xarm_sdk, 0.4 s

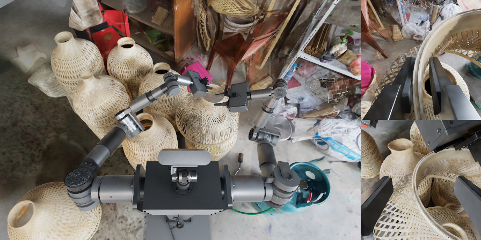R 458 -193 890, 20 84 -51, 97 -23 0, 55. L 580 -168 847, 28 -77 -57, -94 -34 -1, 12. Camera -142 29 1736, 49 -2 -87, -1 -100 2
right.set_servo_cartesian([457.5, -192.6, 889.5, -179.8, -59.4, 76.4])
right.set_gripper_position(589)
left.set_servo_cartesian([580.1, -168.4, 847.5, -179.0, -55.2, -71.1])
left.set_gripper_position(128)

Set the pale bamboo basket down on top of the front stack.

right.set_servo_cartesian([456.0, -177.5, 874.2, -179.6, -58.1, 76.1])
right.set_gripper_position(584)
left.set_servo_cartesian([580.1, -168.4, 847.4, -179.0, -55.2, -71.1])
left.set_gripper_position(0)
